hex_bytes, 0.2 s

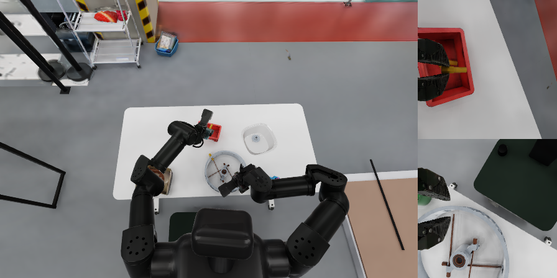R 171 1129 229, 0 100 0, -53 0 84, 29. L 19 1143 568, 25 82 51, 91 -1 -42, 13. Camera 1227, 1 91 41, 100 -2 0

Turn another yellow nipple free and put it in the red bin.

8048008438037FE884B048037E97FC80B7FD80EFFF
